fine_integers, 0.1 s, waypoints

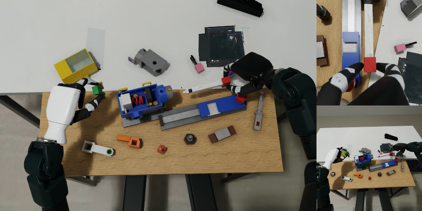R 531 -154 111, -6 48 -88, 97 24 6, 16, tips 7 76 187, 23 116 185, 7 87 132, -14 98 127, -34 112 121. L 469 197 203, 52 -79 -32, 82 36 46, 22, tips 11 103 181, 1 134 195, 15 94 146, 37 102 140, 57 114 131. Camera 180 39 1017, 29 0 -96, 1 -100 0
53134,-15351,11062,-16692,-21795,-4965,1620,702,7635,18694,2292,11585,18458,706,8724,13165,-1442,9815,12686,-3376,11207,12092,46873,19704,20275,12908,14017,-3315,2240,1105,10329,18123,98,13446,19493,1520,9406,14601,3702,10193,13958,5710,11357,13140

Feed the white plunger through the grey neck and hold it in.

53561,-14384,11638,-16588,-21909,-5049,0,702,7636,18694,2288,11562,18448,706,8724,13164,-1439,9816,12678,-3375,11208,12090,46919,19784,20152,12891,14029,-3394,0,1101,10315,18135,98,13441,19492,1520,9406,14601,3702,10193,13958,5710,11357,13141
